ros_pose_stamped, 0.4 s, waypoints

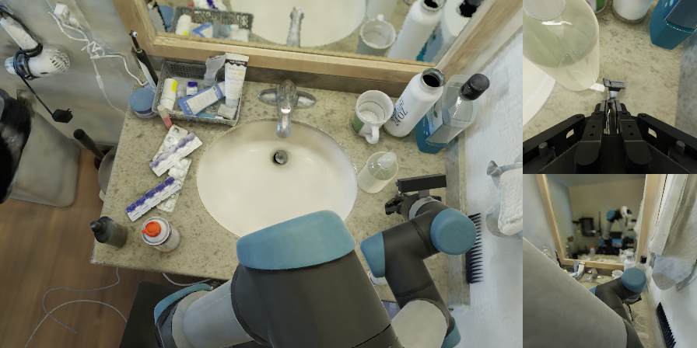R 463 -376 57, 44 1 -90, 23 -97 11, 11. Camera 186 -56 1014, 30 3 -95, 11 -99 0
pose: {position: {x: 0.4630, y: -0.3758, z: 0.0570}, orientation: {x: 0.966, y: 0.124, z: 0.224, w: 0.026}}
gripper: {position: 0.0106}

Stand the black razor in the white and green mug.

pose: {position: {x: 0.4017, y: -0.3258, z: 0.1252}, orientation: {x: 0.941, y: 0.000, z: 0.334, w: 0.051}}
gripper: {position: 0.0005}
